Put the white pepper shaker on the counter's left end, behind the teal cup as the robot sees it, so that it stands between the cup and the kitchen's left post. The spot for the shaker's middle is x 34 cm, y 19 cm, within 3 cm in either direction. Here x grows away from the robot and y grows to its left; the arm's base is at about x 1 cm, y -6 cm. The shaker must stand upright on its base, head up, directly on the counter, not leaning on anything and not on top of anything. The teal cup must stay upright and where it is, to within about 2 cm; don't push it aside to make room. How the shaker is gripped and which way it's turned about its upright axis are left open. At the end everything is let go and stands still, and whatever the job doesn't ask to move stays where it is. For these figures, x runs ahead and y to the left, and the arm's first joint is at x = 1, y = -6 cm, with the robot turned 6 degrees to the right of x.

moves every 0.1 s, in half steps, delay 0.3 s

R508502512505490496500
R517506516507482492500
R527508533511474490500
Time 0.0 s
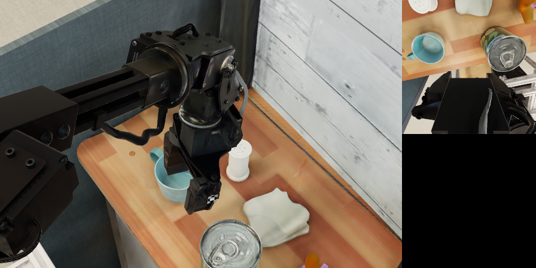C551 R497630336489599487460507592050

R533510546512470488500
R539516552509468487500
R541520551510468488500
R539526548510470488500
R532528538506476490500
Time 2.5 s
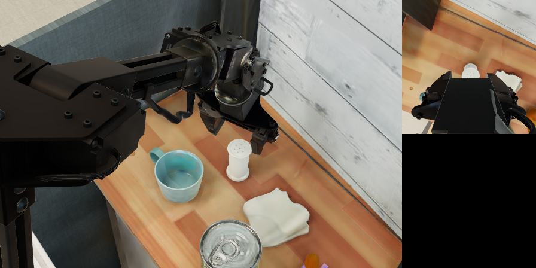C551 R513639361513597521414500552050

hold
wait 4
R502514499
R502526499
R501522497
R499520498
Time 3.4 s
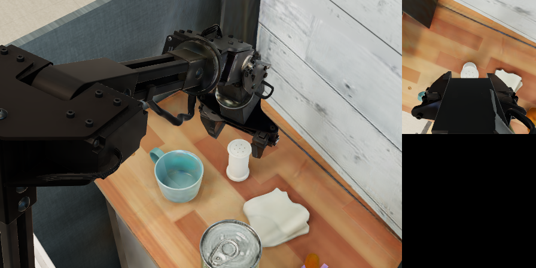C551 R513640360512597520415500552050

R501518502
R500520500
R497518499
R497514499
R500512500
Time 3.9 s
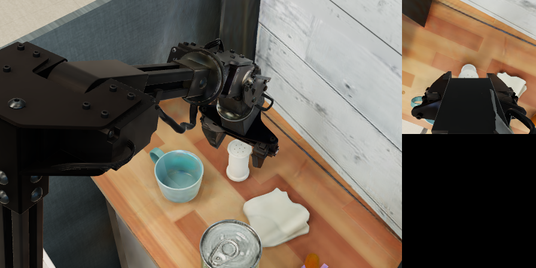C551 R514645360513597520415500552050

R500514500
R500516500
R498512501
R498504501500500500460
R500500500500500500460
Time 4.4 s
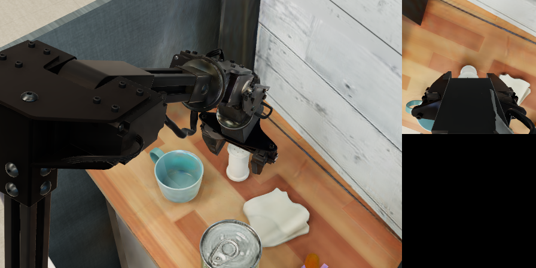C551 R514648360513597520414500552050

R500500500500500500463
R500498500500500500473
R500500500500500500473
R500500500500500500474
hold
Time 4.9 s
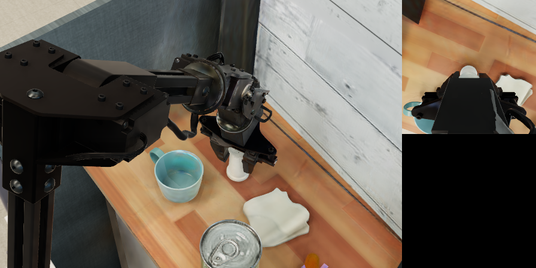C551 R514649360512597520414500552027

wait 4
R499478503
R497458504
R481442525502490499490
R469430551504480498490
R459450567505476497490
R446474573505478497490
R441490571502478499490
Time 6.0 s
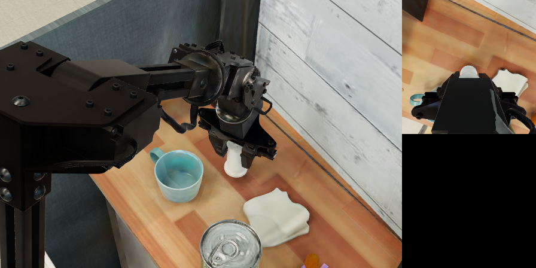C551 R513646359511598517414500552026

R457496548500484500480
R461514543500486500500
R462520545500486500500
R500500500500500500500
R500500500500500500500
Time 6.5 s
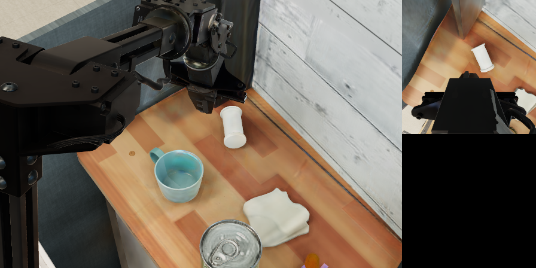C551 R504638374509597522407501536000

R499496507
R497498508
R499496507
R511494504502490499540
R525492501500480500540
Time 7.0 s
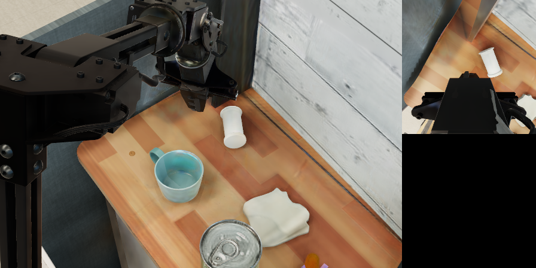C551 R501640376508597521406501533000

R538494501501476502536
R544498499499478503516
R535500499498488501500
R525504501500488500500
R520508504500484500500
R517508503501486502500
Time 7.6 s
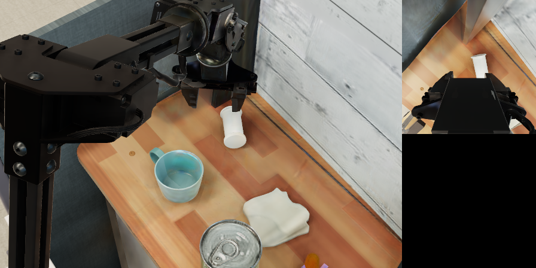C551 R508640376505598521401502514045

R514508502501488502500
R511508504499490503500
R509510505500488500500
R504512505500488500500
R504508503501492502500
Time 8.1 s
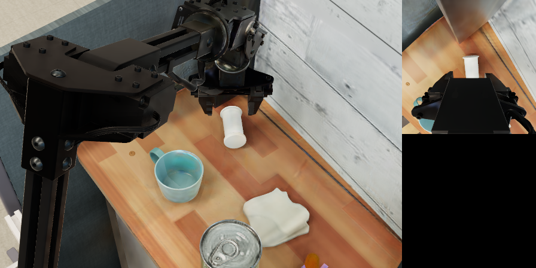C551 R512642376502598521400502501045

R502504504
R503498505
R503496505
R501494506
R500496504
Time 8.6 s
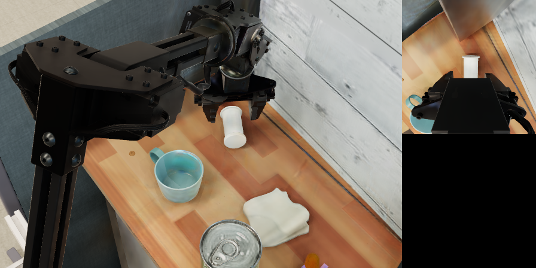C551 R512645376500598519400501493045

R500496504
hold
hold
hold
hold
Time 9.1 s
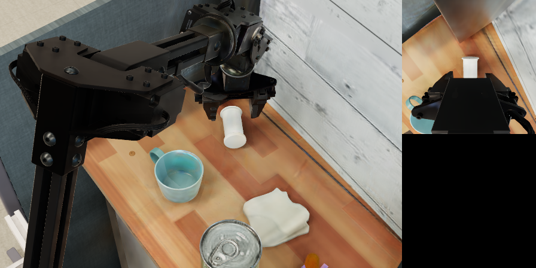C551 R512644376500598520400501493045

R504514498
R505526497
R505524496
R502522495
R499522498
R498524496
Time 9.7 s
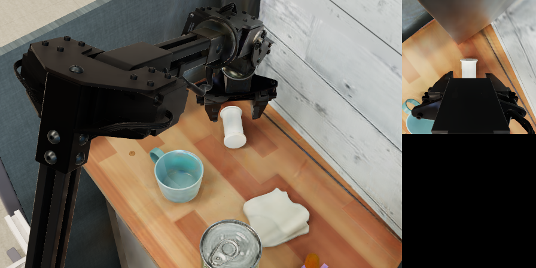C551 R513646377500598521400502493045

R497524495
R497518495
R497516495
R497518495
R497520495
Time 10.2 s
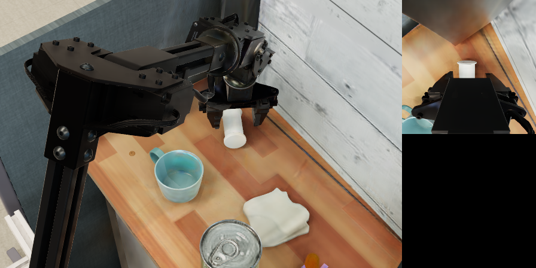C551 R514650377501598522400502493045

R497516495
R497512495496500502460
R497506495496500502460
R497504495498500501468
R498504496499500498477
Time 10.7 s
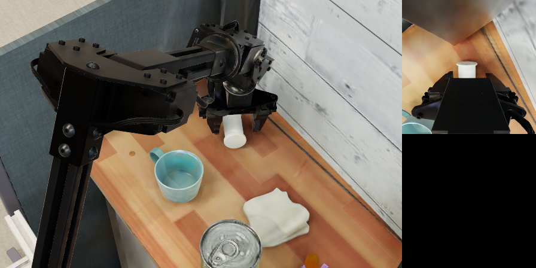C551 R514652377501598521400502493045

R498504496498500501478
R498504496498500501478
R498502496
R498502496
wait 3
R501494497
R501486497
R504480494500484500490
R506476488500468500490
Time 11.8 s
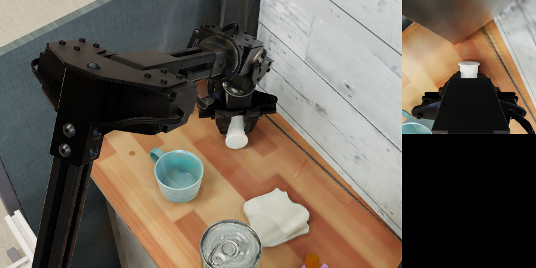C551 R514653377500598521400502493022

R511476486502462499490
R514476484502464499490
R514484482503464501490
R515486481503464501490
R516490479502464499490
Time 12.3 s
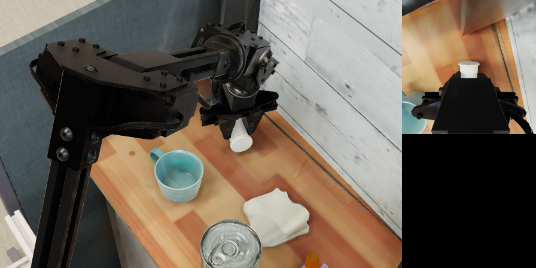C551 R514651374497598518405502470022

R517492481502466499490
R515496481503464501490
R516500483503464501490
R516504483501468502490
R514506487500470500490
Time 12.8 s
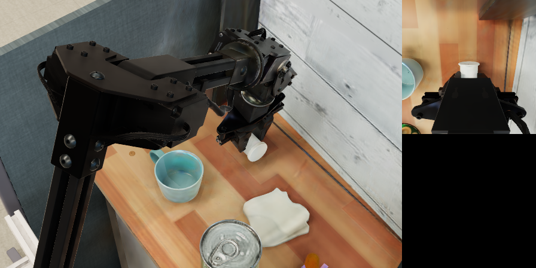C551 R517650370492598516419503442022

R510504493502478499490
R508508494501478502490
R507510497501472502490
R506508499501476502490
R505506502502478499490
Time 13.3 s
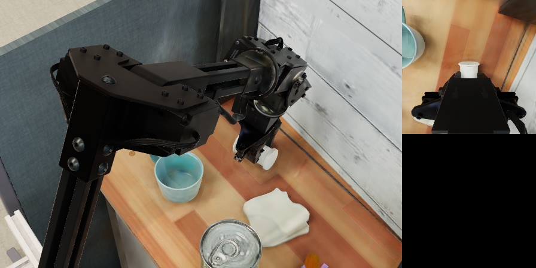C551 R519651366488598513441504419022

R504510500500474500490
R504508500500484500490
R503506501
R505504502
R504504500
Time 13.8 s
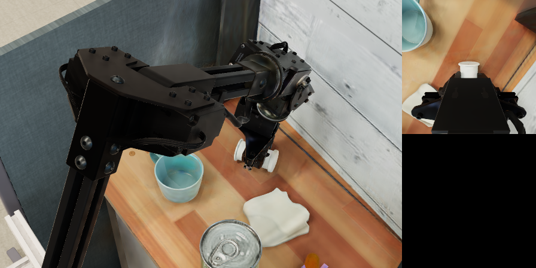C551 R520653366486598511459505409022

R504504500
R504506500
R503506501
R502504499
hold
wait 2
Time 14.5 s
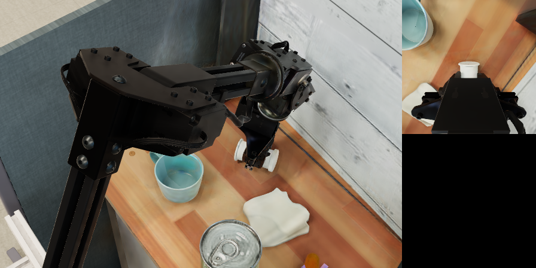C551 R520653366485598511461504408022

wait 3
R500500500500500500515
R500500500500500500515
R499502498500500500513
R502490504
R500488504
R499490503
R501490502
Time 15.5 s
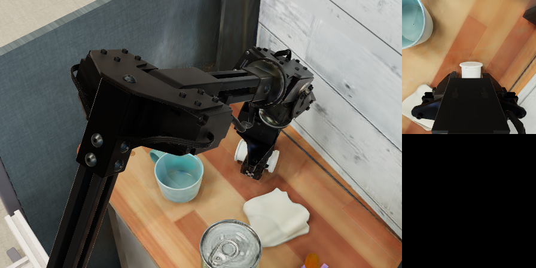C551 R520656365484598509460502408036

R499492503495500485500
R500494500486500471500
R496494502483498466500
R488494508485496465500
R488494508485496465500
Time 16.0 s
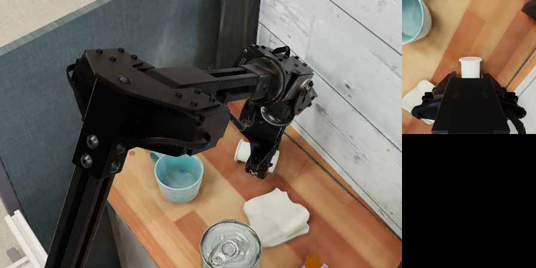C551 R522654364491599507458502409036

R490496507485496465500
R490496507485496465500
R488498508483496466500
R487502506483496466500
R487504504483496466500
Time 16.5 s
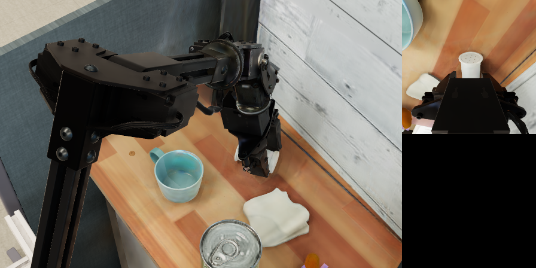C551 R523653364519598493458502409036

R487510502482496467500
R487512502479496466500
R489510501486496480500
R488508503493496495500
R495502503
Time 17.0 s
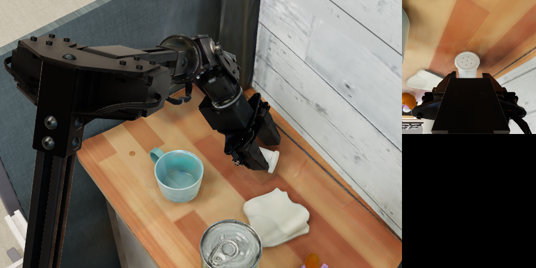C551 R523651365551584481459505409036

R496502502
hold
hold
hold
hold
hold
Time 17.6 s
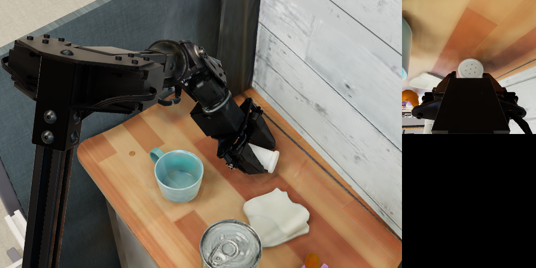C551 R522653365555580478460502408036

hold
hold
R500500500502500499463
R500500500502502499463
R500500500500500500476
R500500500500500500477
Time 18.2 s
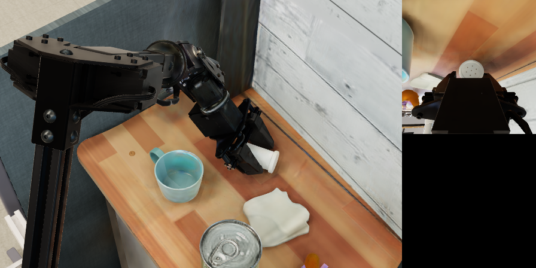C551 R521653365556580478461502408030

R500500500500500500478
R500500500500500500478
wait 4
R498490501509504509490
R498482501515508517490
R496472500523512524490
R499464498528514526490
R498464496529516528490
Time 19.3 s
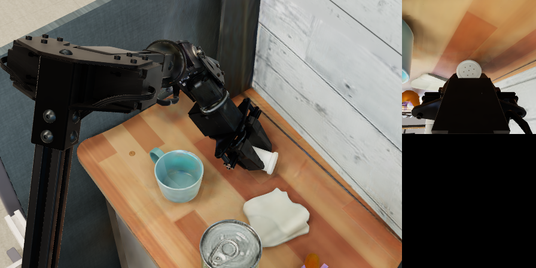C551 R520652365554582479460503409023

R496466495529516528490
R487474502529516528490
R482480504529516528490
R480486510528516526490
R480490514528516526490
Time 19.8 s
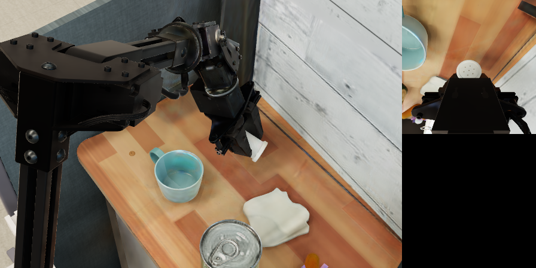C551 R517647366533594492450510414023

R479494517529514528490
R482496518529516528490
R484498517528516526490
R486496518528516526490
R485498519527516527490
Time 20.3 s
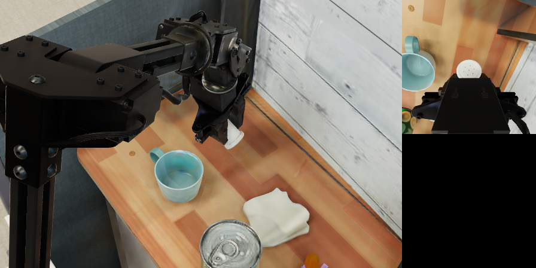C551 R509645370506599516436516425023

R487498520528516526490
R487500520528516526490
R486504518527516527490
R487506520525516528490
R489508519525516528490
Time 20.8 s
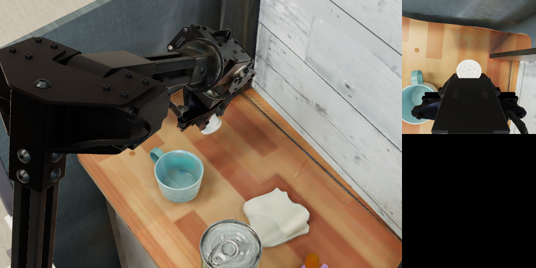C551 R503644376485591539425515436023

R490514516524516526490
R493514512519516522490
R496514506513512518490
R498512505512510516490
R500512504515510517490
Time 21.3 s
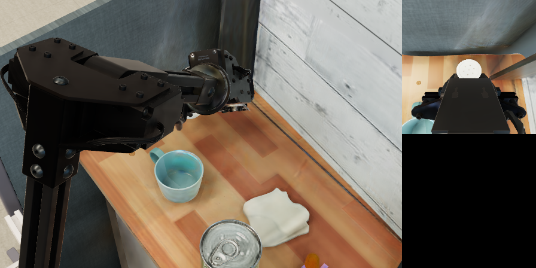C551 R498644382471575560416511446023

R499514503516510519490
R503512501509510514490
R505514497501506506490
R506514499
R506510499
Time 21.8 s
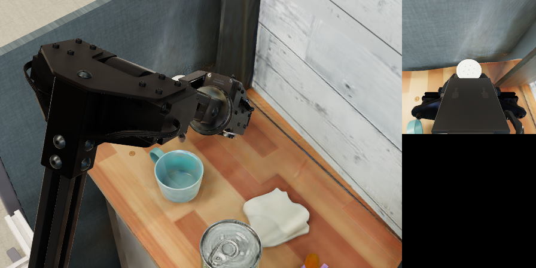C551 R496647385465561572412505453023

R506504499
R506498499
R506498499
R507498501
R504498500
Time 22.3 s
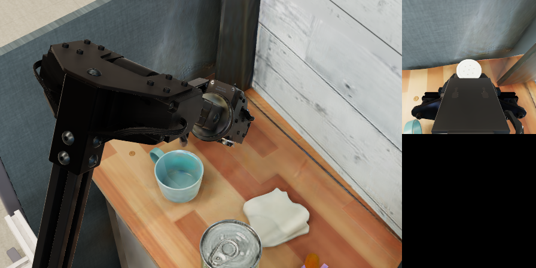C551 R496650384465560572411502455023

R506500499
R502498499
hold
hold
hold
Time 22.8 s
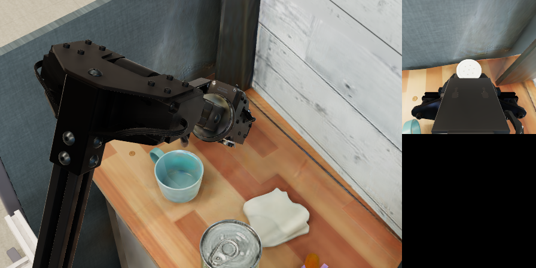C551 R496649384465560572411502455023

R500506500505500502490
R500512500508500503490
R501518497
R498518496
R496510497
R498504496
R499502498
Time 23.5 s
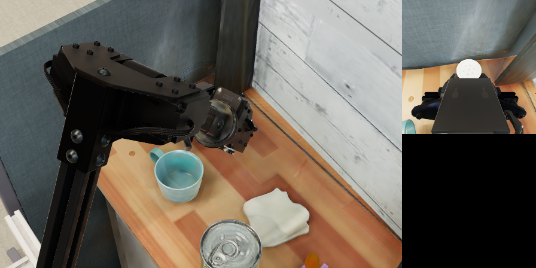C551 R497651385465556575410503456023

hold
hold
hold
R499502498500500500521
R500502500500500500521
R500500500498500501518
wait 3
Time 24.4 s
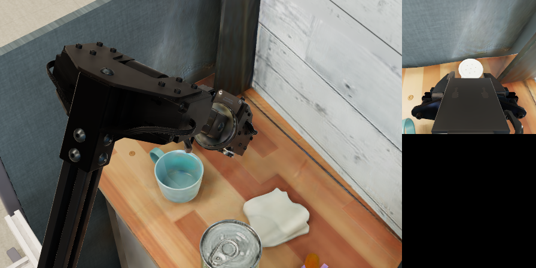C551 R496652384465557575411503455041

hold
R506486490
R512472479
R520448459
R527424451
R528418457
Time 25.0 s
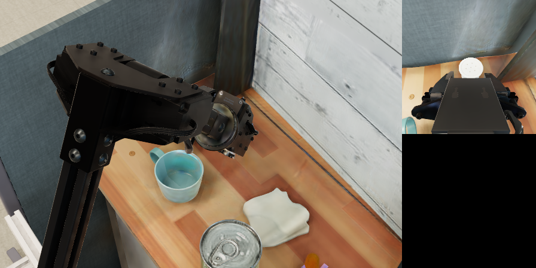C551 R497651383464557574410502456043

R525424465
R513456480
R507482492
R500498496
R496500497
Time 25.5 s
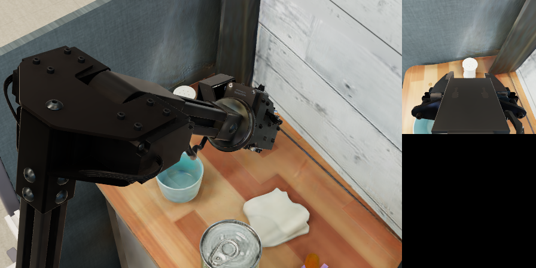C551 R502636374465557574410502456043

hold
R496500497
hold
hold
hold
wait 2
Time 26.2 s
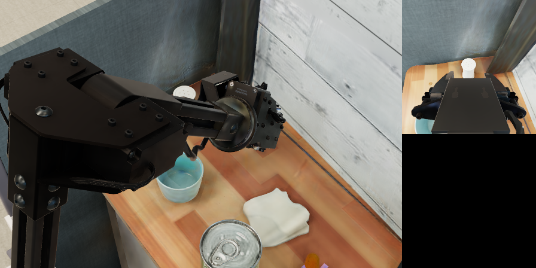C551 R502635374465557575410502456043

hold
hold
hold
hold
hold
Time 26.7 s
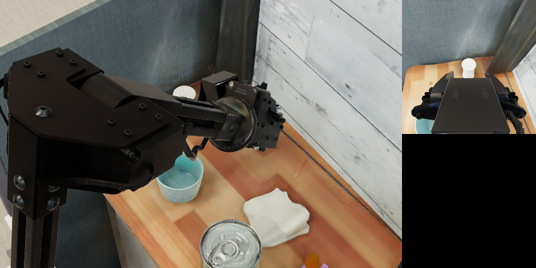C551 R502635373465557575410502456043

hold
hold
hold
hold
hold
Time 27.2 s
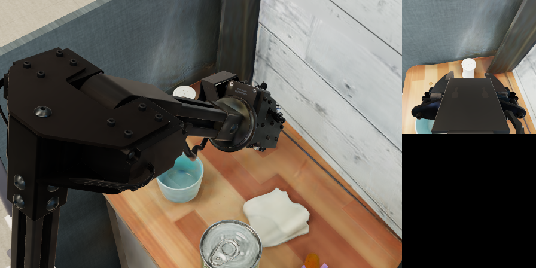C551 R502635373465557575410502456043

done
